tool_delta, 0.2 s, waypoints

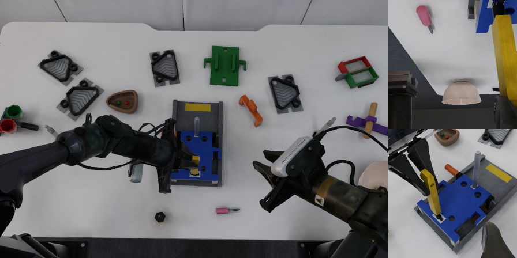R 142 607 182, -58 59 56, 72 5 69, 26. L -5 700 207, 73 68 -4, 5 1 100, 12. Camera 858, 0 92 38, 100 0 0

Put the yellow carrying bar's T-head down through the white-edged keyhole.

R500500500500500500501 L499502503499499499488
